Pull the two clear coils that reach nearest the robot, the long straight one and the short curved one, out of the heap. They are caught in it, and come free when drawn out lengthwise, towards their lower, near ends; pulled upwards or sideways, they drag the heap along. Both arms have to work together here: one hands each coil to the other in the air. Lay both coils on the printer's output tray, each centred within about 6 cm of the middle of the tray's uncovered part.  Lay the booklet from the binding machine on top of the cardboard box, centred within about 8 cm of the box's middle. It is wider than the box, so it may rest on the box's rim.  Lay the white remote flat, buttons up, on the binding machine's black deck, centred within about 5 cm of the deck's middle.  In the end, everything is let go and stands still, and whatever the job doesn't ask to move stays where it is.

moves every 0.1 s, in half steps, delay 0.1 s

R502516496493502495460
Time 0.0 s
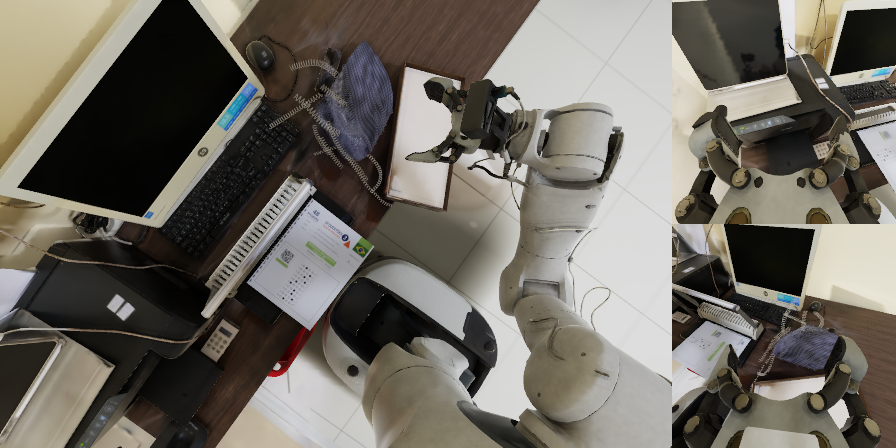C589 R532626300406529521521499598121e605646219 L398621153439529574576497565121e502647097

R502532490489504491460
R504566480478506482460e546482482
R504592472467508476460e563474480
R507614466463508469460
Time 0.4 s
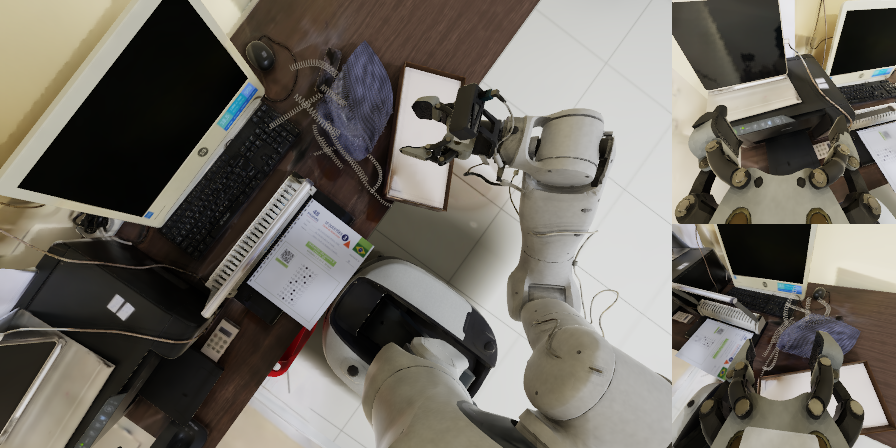C589 R532635298410539520526509596070e609645217 L398621153439529574576497565121e502647097

R506614462460508469468
R504608463460508472483e544472506
R505604468463508472494e549466517
R508582476475504476500
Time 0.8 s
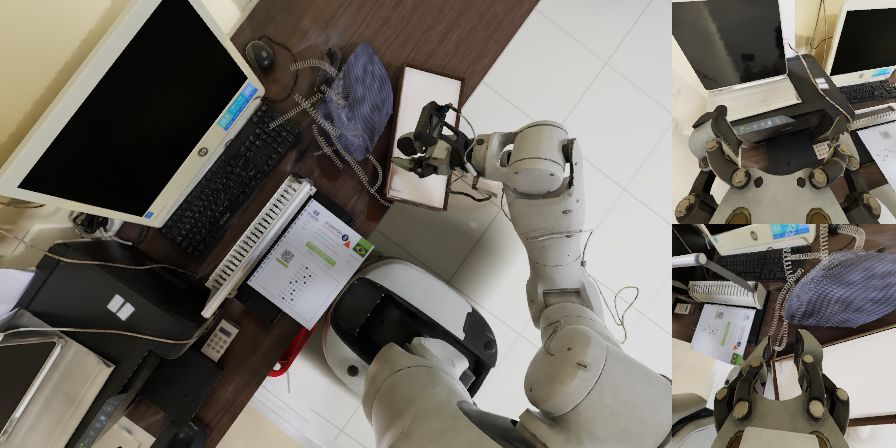C589 R533657291421561512536530588031e617641216 L398621153439529574576497565121e502647097

R505554482484502485500
R502524493492502494500e519482512
R501508499e521482511
R503504500
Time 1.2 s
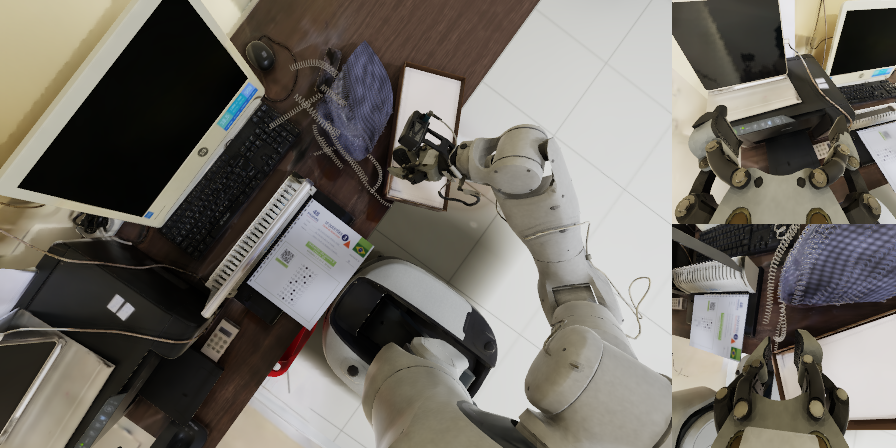C589 R534666288427568507541535584031e621638218 L398621153439529574576497565121e502647097

hold
hold
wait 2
R497504500
R492508500
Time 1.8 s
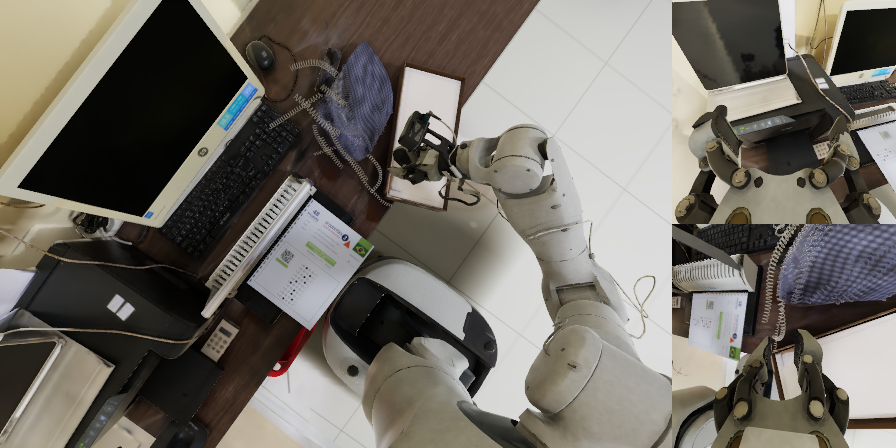C589 R534667288427569507541535584031e622637219 L398621153439529574576497565121e502647097

R483518502e505492514
R474524505e502494520
R474530502
R470528503499500499500
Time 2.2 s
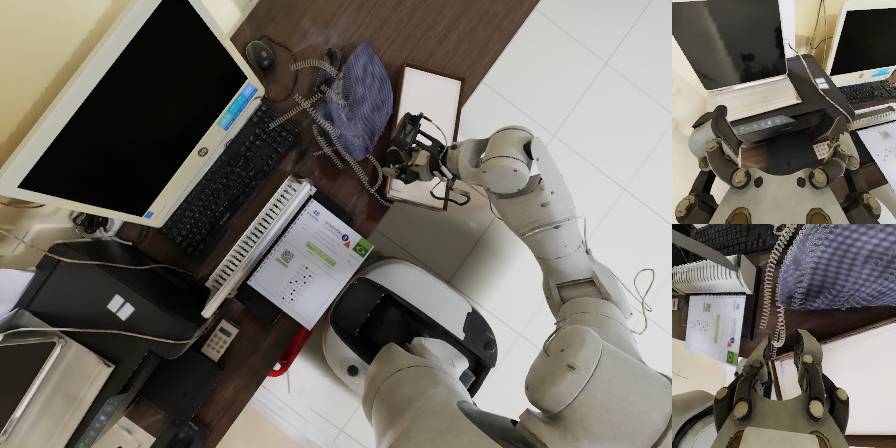C589 R530671288427569507541535584031e622636221 L398621153439529574576497565121e502647097

R476520503
R483512502
R493504501
hold
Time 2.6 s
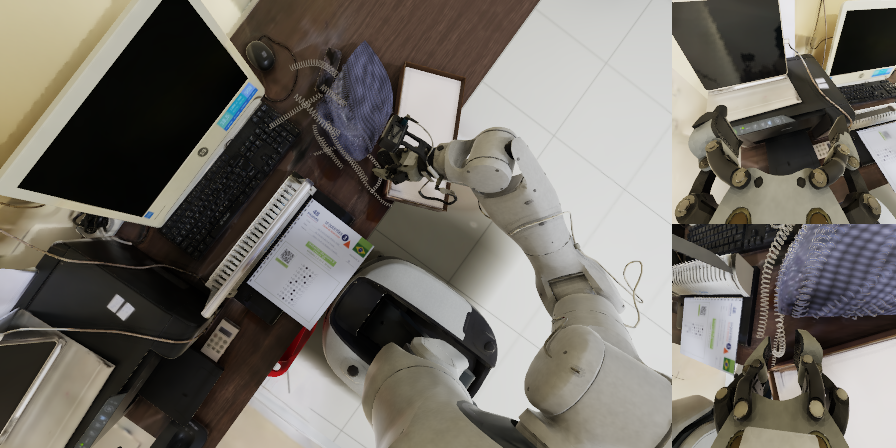C589 R526674289428569506541535584031e620637223 L398621153439529574576497565121e502647097

hold
hold
R500500503500502500470
R500500503500502500470
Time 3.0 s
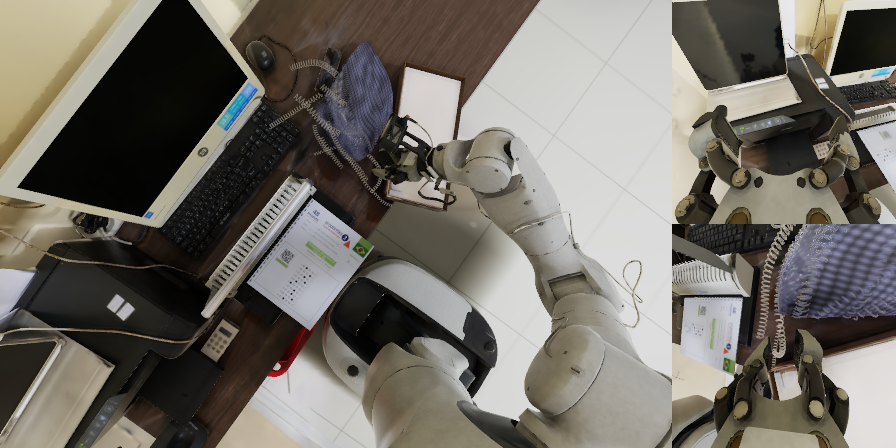C589 R526674289428569507541535584025e620637223 L398621153439529574576497565121e502647097

R499500501500500500483
R499500499500500500493
R500500500500500500493
R500500500500500500493
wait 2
R503502497
R503502494497500497493
R507506490496500493493
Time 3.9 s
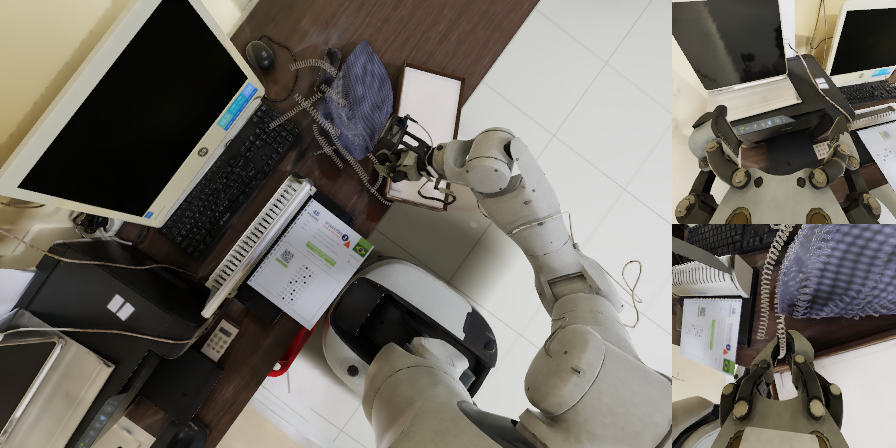C589 R526674289428569507542535584008e620637223 L398621153439529574576497565121e502647097

R510508488495500491493
R510508490496498493493
R509506492497498494493
R504504496
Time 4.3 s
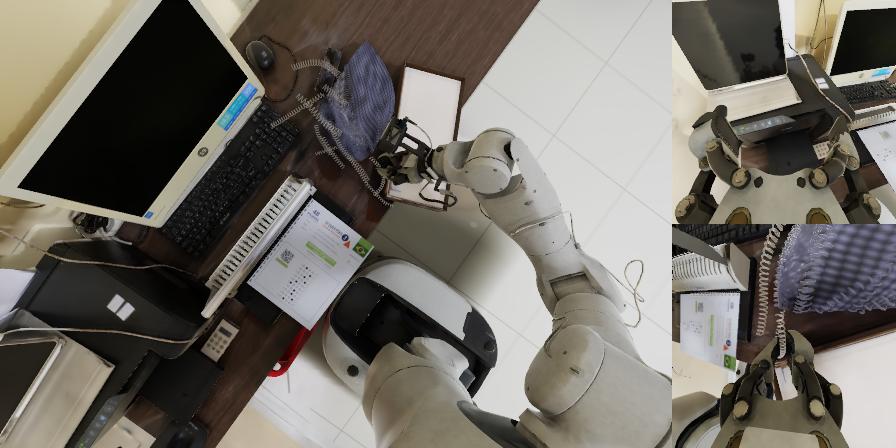C589 R528676287431573505544536583008e620637223 L398621153439529574576497565121e502647097

hold
hold
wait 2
R501494499501500501493 L500500500500500500460
R502488496 L500500500500500500460
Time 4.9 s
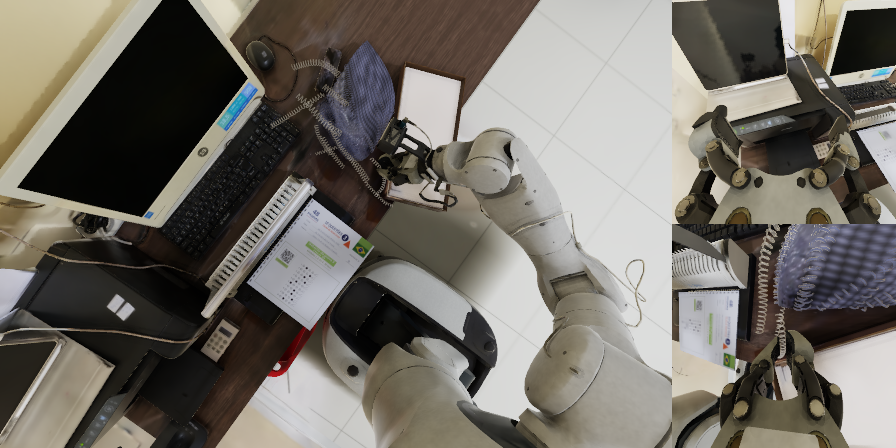C589 R528676287432573504544536583008e621637223 L398621153439529574576497565115e502647097

R502472493503500506493 L515508508499506501460
R502462487505500509493 L532514514499510501460
R501456472505494509493 L567530531496522501460
R500452453503490506493e529480484 L596542545493530504471
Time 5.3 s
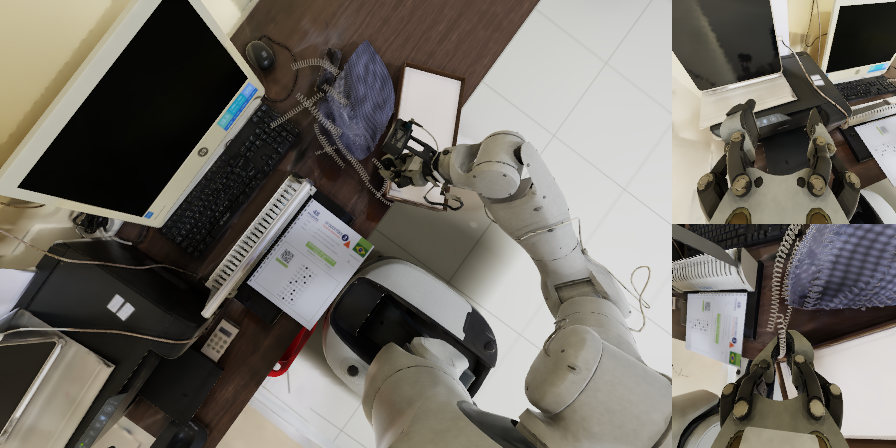C589 R528670284429570506541535584008e623636221 L403623155443529577580499560056e505647096

R487460433496490501493e527478491 L610552551490534504486
R473468418492490500493 L617556553490536504495e561484449
R450482402483492499493 L617556553491538503500e553480437
R433494396477496499493 L621560551489538502500
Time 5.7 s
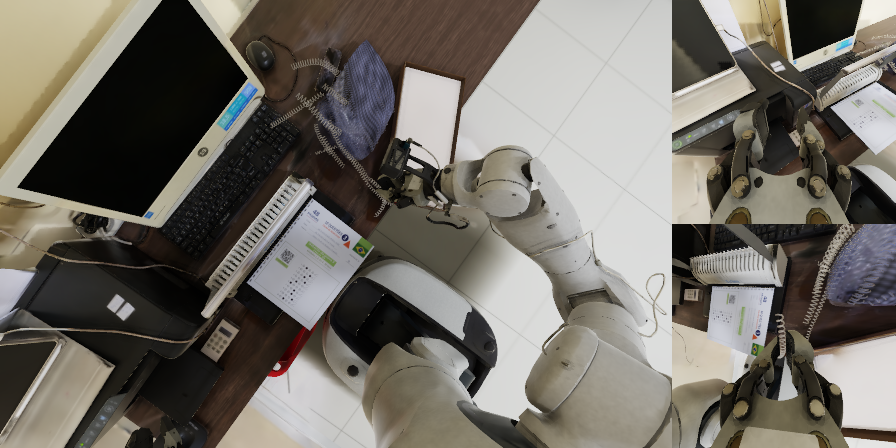C589 R524663271428570498536540584008e626633219 L425633165462532587592506538035e517646090

R422498392475496499493e486504526 L618556551490538504500
R421498394473498498493e479506536 L621552554491538503500e527478456
R422498392475496496493 L618552554491536503500e513478447
R419496392475496499493 L623556553488540505500
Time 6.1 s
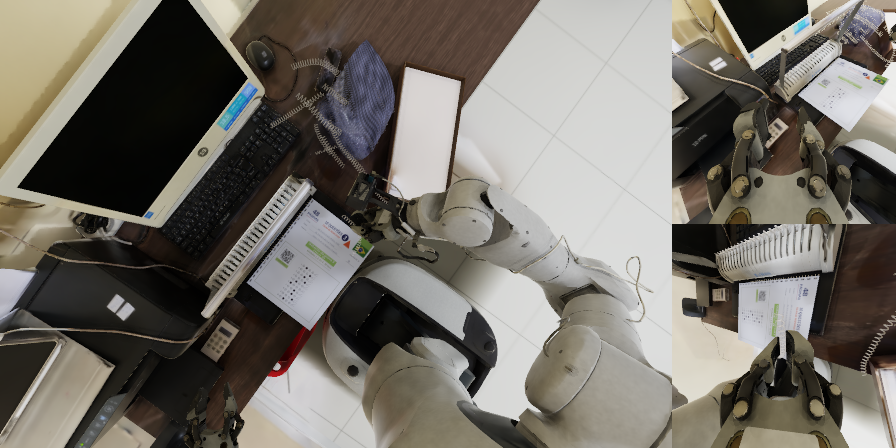C589 R510663249430570484538554575008e622636223 L448644176485537592599511512035e524642082

R418496394473498500493 L623554553490540504500
R416496392473498500493 L620552553491538503500e485490473
R419496398476498500493e433534505 L617552550491536503500e471492469
R424494404476500500493e432532497 L613552545490536504500
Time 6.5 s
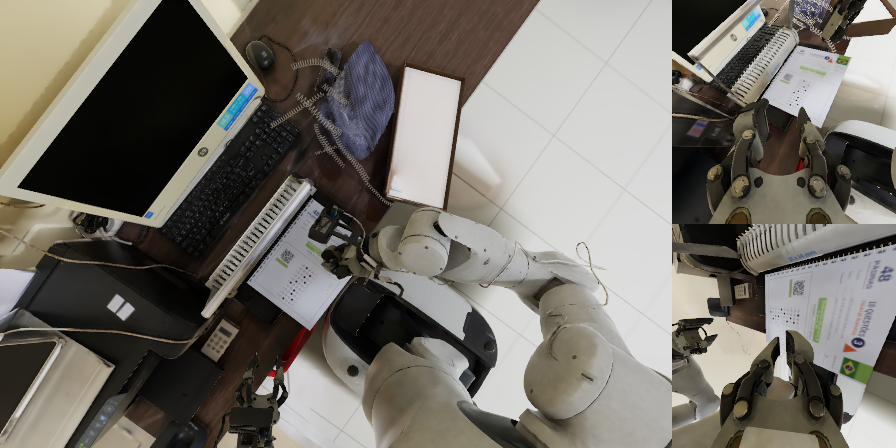C589 R494664228432567471538567564008e611642225 L472654187508543590598515485035e523640077

R445496431482500501493 L584536534494528503500
R462496453487498501493 L554520526496518501500e455498484
R480498481 L524510511499508501500e460496480
R492498494 L511506500
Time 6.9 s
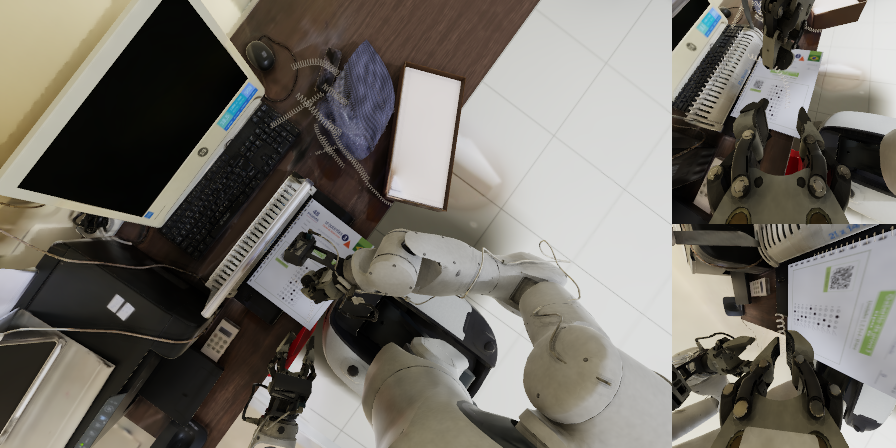C589 R485663215432563463538574556008e602647224 L487660193521547586594515468035e518640075

L501504499
L501504499
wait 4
L503504506
L502506511
